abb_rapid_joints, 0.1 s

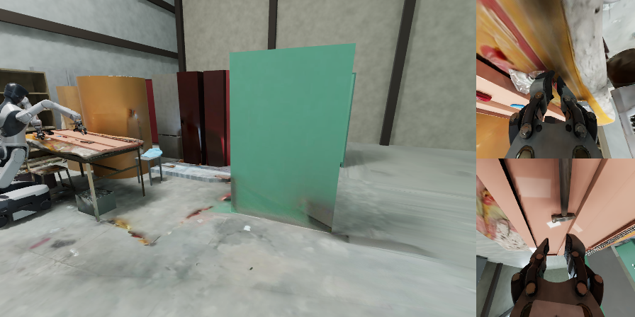R joints 50 -67 -116 -72 -42 -35 -18, 446 -599 136, 10 -30 -95, 99 3 10, 31. L joints 132 91 -118 -122 21 -11 -24, 304 127 37, 16 8 -98, -78 62 -8, 4. Camera -1482 -3700 657, 88 39 -28, 40 -92 0
T_ROB_R: MoveAbsJ [50.0,-66.7,-115.6,-72.5,-41.9,-35.4,-18.2], vmax, fine, tool0;
T_ROB_R: g_MoveTo 30.8;
T_ROB_L: MoveAbsJ [131.8,91.1,-118.0,-122.2,20.7,-10.9,-24.2], vmax, fine, tool0;
T_ROB_L: g_MoveTo 3.6;

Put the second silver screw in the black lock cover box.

T_ROB_R: g_MoveTo 31.8;
T_ROB_L: MoveAbsJ [126.4,89.0,-119.7,-124.5,19.2,-14.2,-23.8], vmax, fine, tool0;
T_ROB_L: g_MoveTo 0.0;
